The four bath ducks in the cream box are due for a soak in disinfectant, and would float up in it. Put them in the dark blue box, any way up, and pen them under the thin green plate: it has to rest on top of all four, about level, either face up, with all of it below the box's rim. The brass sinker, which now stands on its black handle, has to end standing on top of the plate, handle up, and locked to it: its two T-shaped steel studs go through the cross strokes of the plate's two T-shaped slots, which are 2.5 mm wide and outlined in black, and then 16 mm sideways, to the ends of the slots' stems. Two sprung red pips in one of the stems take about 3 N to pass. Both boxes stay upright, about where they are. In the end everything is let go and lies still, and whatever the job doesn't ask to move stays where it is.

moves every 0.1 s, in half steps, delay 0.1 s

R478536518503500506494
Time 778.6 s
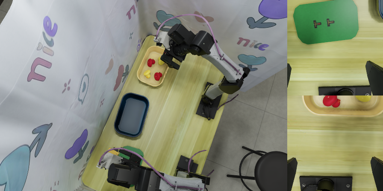C577 R536763357455588518538501593087 L481763232453587517538502592087

R453574535505502510494
R442602544503502510491
R442604546503504510494
R435598553505504512491
R430600558503504512494
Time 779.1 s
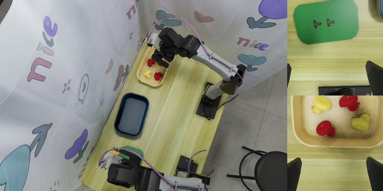C577 R522780366448582523538499592075 L481763232453587517538502592087

R456574541498504504500
R490546517494504499500
R501508506
R499494506499502506500
R500496504
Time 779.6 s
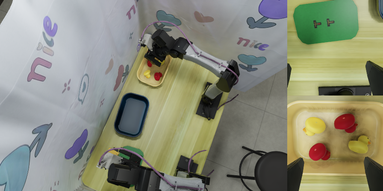C577 R515792371447581524539498592071 L481763232453587517538502592087

R500496504
hold
R502496498
R500494498
R502494498
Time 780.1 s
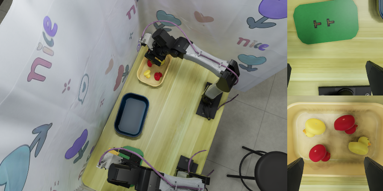C577 R515792372446581523539500592071 L481763232453587517538502592087

R500494500
R500494500
hold
hold
hold
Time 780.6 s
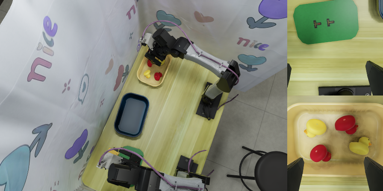C577 R515792372445580524540500592071 L481763232453587517538502592087

R521538512495514490500
R543576524490526481500
R554606537485538473494
R553616545483542470494
R544626556482544466494
R540632560482544464500
